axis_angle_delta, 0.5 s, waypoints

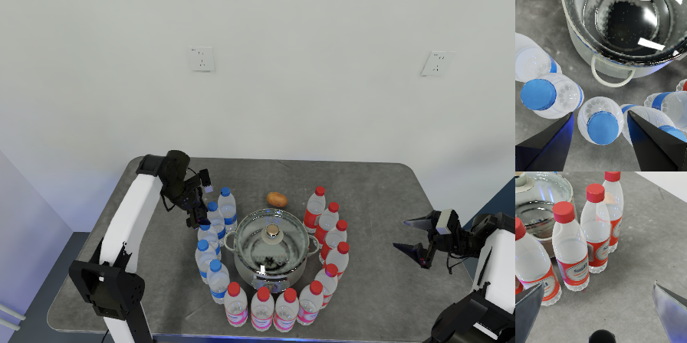R 321 -358 256, 48 69 -55, 81 -58 -1, 87. L 351 196 247, 11 -40 -91, -94 -35 4, 44. Camera -89 26 890, 70 3 -71, 6 -100 1

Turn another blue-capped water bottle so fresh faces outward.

right position: 0.0 0.0 0.0; rotation: -0.86 -0.47 0.23 0.1; gripper: 8.8
left position: 12.0 -3.1 0.2; rotation: -0.48 -0.29 0.83 17.9; gripper: 5.4
